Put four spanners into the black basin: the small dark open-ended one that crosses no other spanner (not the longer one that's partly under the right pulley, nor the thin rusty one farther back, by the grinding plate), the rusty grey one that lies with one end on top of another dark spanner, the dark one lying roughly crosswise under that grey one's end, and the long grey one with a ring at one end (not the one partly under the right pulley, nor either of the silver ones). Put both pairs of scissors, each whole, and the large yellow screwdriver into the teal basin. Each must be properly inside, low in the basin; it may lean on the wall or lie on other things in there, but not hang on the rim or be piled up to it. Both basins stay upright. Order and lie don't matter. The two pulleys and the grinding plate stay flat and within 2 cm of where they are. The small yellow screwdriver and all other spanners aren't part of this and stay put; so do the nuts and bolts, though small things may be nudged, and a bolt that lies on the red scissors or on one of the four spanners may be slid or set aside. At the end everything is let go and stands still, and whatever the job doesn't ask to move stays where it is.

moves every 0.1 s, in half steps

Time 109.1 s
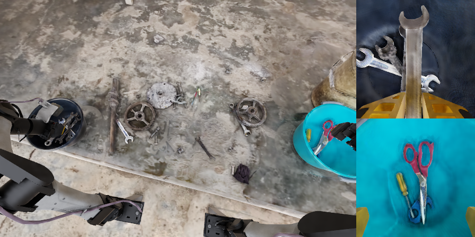C569 R653639284536582544576502435093 L378669303518594527593493463014

L484494503509500507490
L483492505510500509490
L483494505510500509490
L483496505509500507490
L483494507509500507490
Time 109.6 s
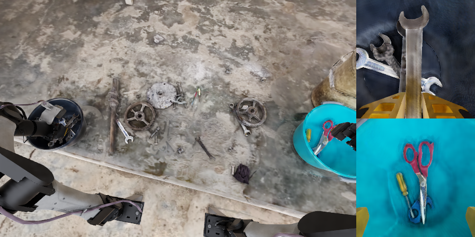C569 R653639284536582544576502435093 L378673303518595527593493463014

L483492507509500507490
L483490507511500506490
L483484507512500508490
L483480507511500506490
L483476507509500507490
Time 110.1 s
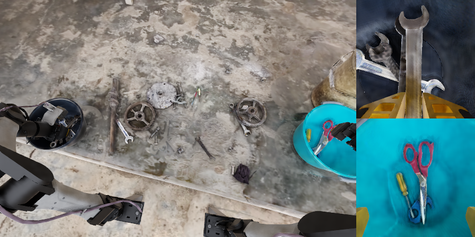C569 R653639284536582544576502435093 L378675303518595527593493463014

L483474507509500507490
L481474507511500506490
L481474507511500506490
L483476507509500507490
L485476507509500507490
L487478506507500507490
L489478506507500505490
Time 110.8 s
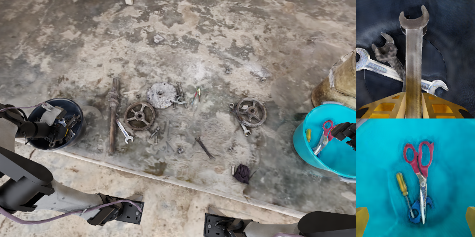C569 R653639284536582544576502435093 L377675303518594529593494463014

L493478505505500505490
L493480505505500505490
L495482505503500506490
L497486505
L499494504
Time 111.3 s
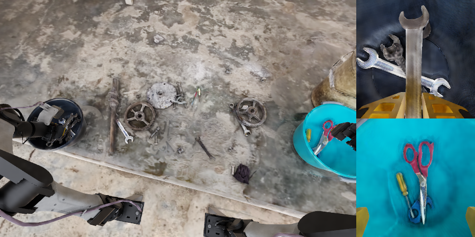C569 R653639284536582544576502435093 L376672304516594531593497463014

hold
L504502501
L504502501
hold
L502502500500500498515
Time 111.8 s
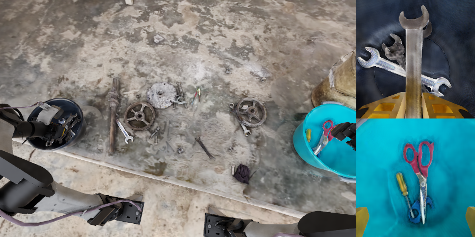C569 R653639284536582544576502435093 L375672304515594531593498463015

L502502500500500498515
L502502502500500498512
L502504500
L504504499
L504504499
L504504499
L504504499
L502488500
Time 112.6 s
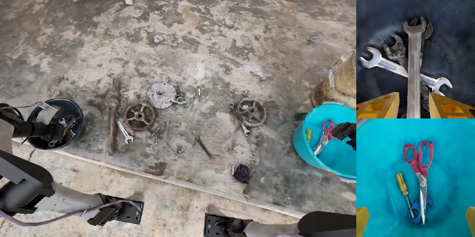C569 R653639284536582544576502435093 L375672304515594531593498463027

L502472500
L500434502
L498402502
L503392495505500505540
L508398488507500507540
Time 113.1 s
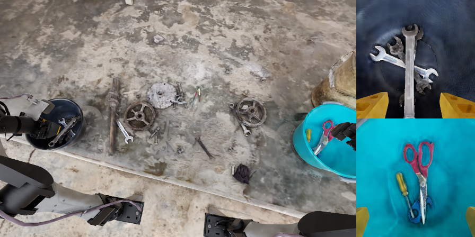C569 R653639284536582544576502435093 L377657302517594530593495463057

L524422472505500505540
L530444462505500503527
L527468467502500502515
L523490470
L518508475495500495500
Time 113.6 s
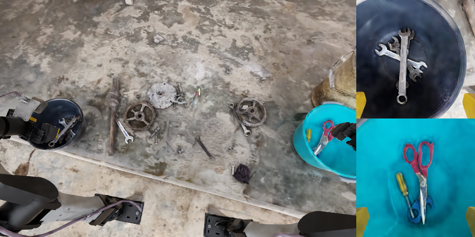C569 R653639284536582544576502435093 L381644298513593534593501463093

L512518478495500493500
L509516482495500495500
L508514485
L508514486
L508514486
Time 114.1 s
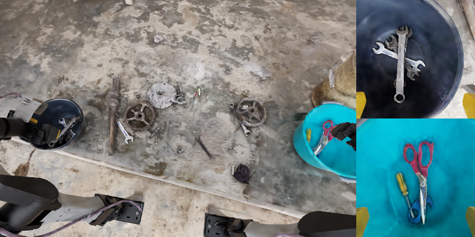C569 R653639284536582544576502435093 L382645297513594533593500463093

L508514486497502494500
L505510491
L501506496
L502504500
hold
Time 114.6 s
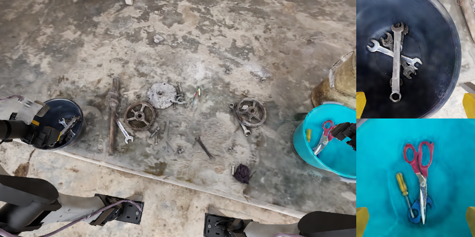C569 R653639284536582544576502435093 L382646296515594532593498462093

hold
hold
hold
hold
hold
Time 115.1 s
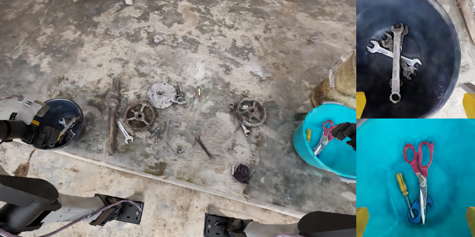C569 R653639284536582544576502435093 L383646296515593532593498462093

hold
hold
hold
hold
hold
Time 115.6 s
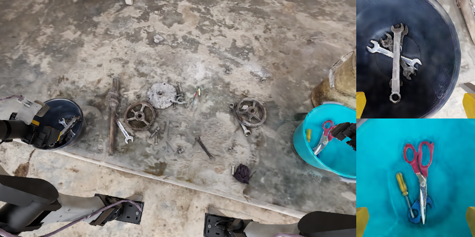C569 R653639284536582544576502435093 L383646296515593532593498462093

hold
hold
hold
hold
hold
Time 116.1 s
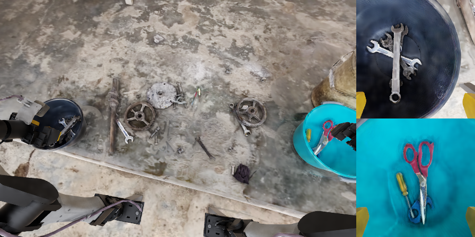C569 R653639284536582544576502435093 L383646296515593532593498462093

done
